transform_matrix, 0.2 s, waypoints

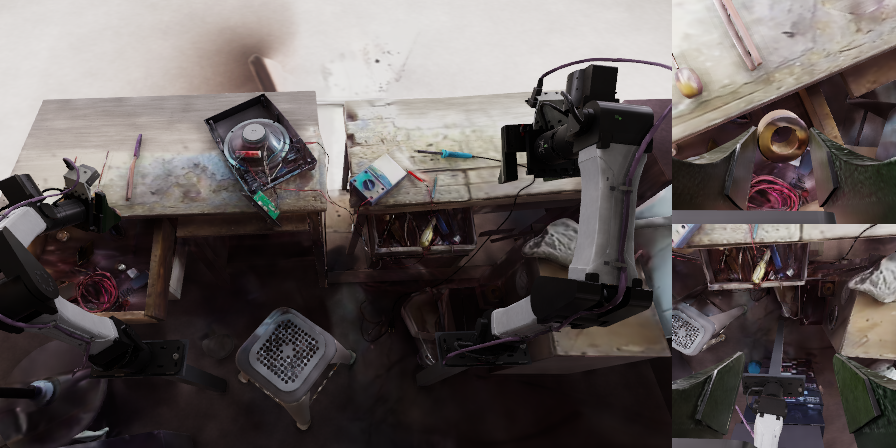R 279 -439 313, 47 1 -88, 3 -100 0, 87. L 349 524 83, 69 -30 -66, -39 -92 1, 49. Camera -152 -49 933, 47 -2 -88, -3 -100 0
right matrix: 0.884 0.026 0.466 0.279 0.024 -1.000 0.009 -0.439 0.466 0.003 -0.885 0.313; gripper: 0.087
left matrix: 0.613 -0.391 0.686 0.349 -0.255 -0.920 -0.297 0.524 0.747 0.007 -0.664 0.083; gripper: 0.049

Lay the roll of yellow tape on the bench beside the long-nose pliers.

right matrix: 0.884 0.025 0.467 0.278 0.023 -1.000 0.009 -0.439 0.467 0.003 -0.884 0.313
left matrix: 0.660 -0.369 0.654 0.387 -0.210 -0.927 -0.311 0.494 0.721 0.067 -0.689 0.078; gripper: 0.007
